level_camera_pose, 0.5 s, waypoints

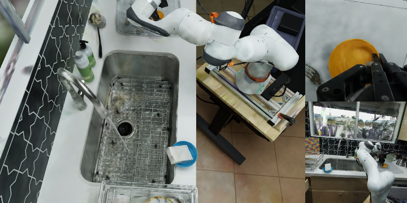R 35 1043 1066, 40 88 25, 28 14 -95, 6. Camera 1346, 0 89 46, 100 0 0
R509761517540588525528514405006

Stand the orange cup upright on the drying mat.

R508765516541587526529514405030
